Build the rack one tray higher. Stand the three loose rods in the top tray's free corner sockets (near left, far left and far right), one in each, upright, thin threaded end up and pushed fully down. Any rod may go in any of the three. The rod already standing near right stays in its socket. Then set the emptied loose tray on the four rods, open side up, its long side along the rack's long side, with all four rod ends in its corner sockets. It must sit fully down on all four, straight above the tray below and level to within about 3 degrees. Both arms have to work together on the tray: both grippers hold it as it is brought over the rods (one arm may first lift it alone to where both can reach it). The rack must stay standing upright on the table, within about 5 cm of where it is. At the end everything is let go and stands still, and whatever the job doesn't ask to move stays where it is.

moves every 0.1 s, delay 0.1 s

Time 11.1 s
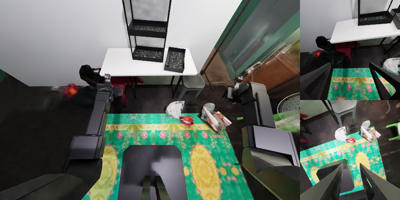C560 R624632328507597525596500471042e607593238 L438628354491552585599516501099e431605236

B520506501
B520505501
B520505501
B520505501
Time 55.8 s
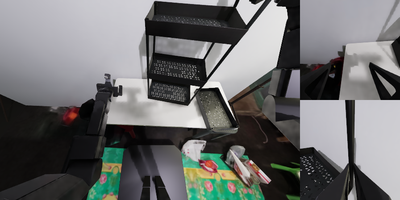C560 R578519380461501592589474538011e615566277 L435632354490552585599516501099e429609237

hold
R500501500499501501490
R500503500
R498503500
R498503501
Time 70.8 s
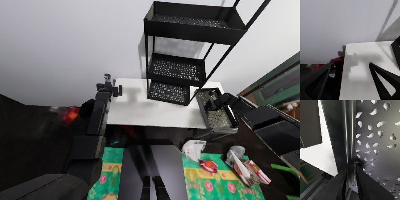C560 R602669326462592498592538505019e614579265 L435632354490552585599516501099e429609237

R500498501
R500498501
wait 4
R500499500499500499500
R499500501
R498501501
R498503500
R497505499
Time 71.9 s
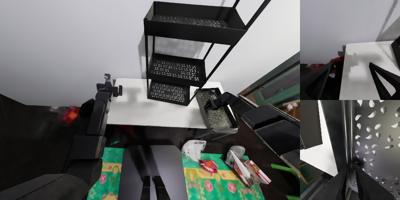C560 R602669327462593498593538505019e613579265 L435632354490552585599516501099e429609237

R498507497
R500506497
R501506497
R501505497
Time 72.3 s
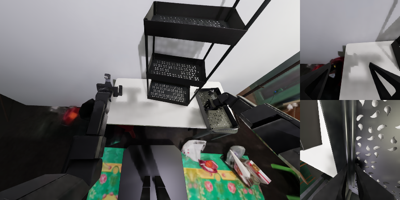C560 R602670327462593498592538505019e612579266 L435632354490552585599516501099e429609237

R501505497
R501505497499501499500
R502505497499501498500
R501504497499500495500
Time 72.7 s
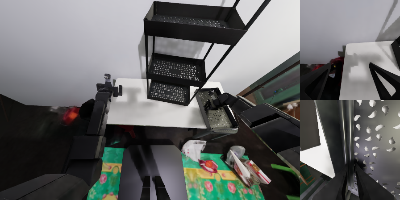C560 R603671327463593499593537504019e612579267 L435632354490552585599516501099e429609237

R501504497499500492500
R498500498501498491500
R499502494500498490500
R502502493500498489500
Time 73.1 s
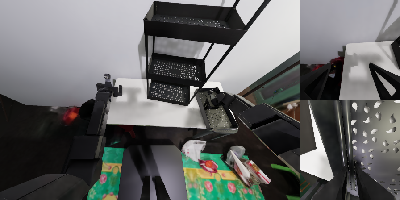C560 R603672328476597499597524503019e612580265 L435632354490552585599516501099e429609237

R502502495500499489500
R501501496500499491500
R501502496500498492500
R502502495500499495500
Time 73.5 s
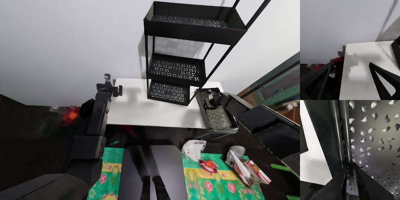C560 R604672328490599500599510504019e613580263 L435632354490552585599516501099e429609237

R501502494
R502503493499500500481
R503503494499500500481
R504503494499500499489
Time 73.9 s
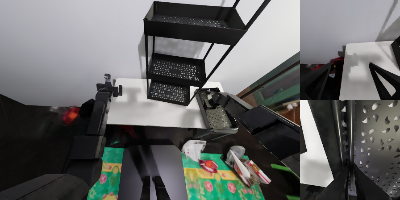C560 R603672329490600500599510505012e613580263 L435632354490552585599516501099e429609237

R503502494499500499489
R502502494499500499489
R502502495
R501502497
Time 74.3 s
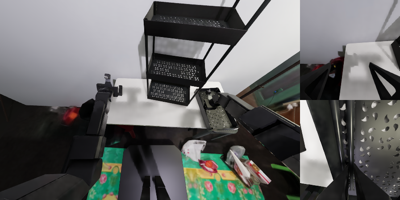C560 R604672328491600500599509504011e613580263 L435632354490552585599516501099e429609237

R501502497
R501502497
R500502497
R500502497
R500502497
R500502497
R500502497499500500514
R500502497
R501501497
R501500500500501500491
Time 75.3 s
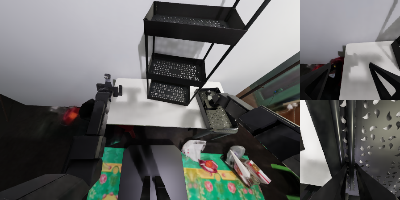C560 R604672327491600500599509505021e613581263 L435632354490552585599516501099e429609237

R501500500500501500491
R500500500499500500494
hold
hold
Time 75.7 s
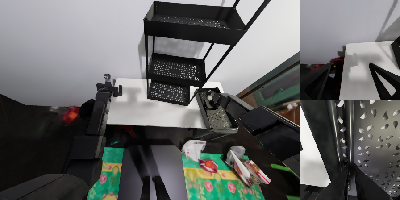C560 R605673327491600500600509504013e613580263 L435632354490552585599516501099e429609237

hold
hold
hold
hold
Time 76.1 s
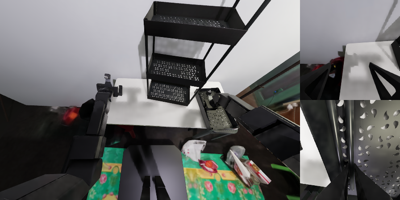C560 R605673327491600499600509504013e613580263 L435632354490552585599516501099e429609237

R499500501
R499500501501500500487
R499500500501500500487
R499500500500500501489
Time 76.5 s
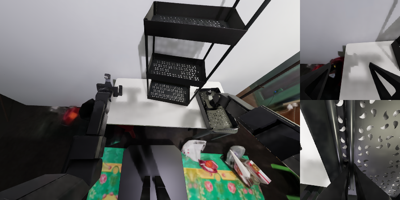C560 R605673327492600499600508504011e613580263 L435632354490552585599516501099e429609237

R499500500500500501489
R499500500500501500489
hold
R498500500
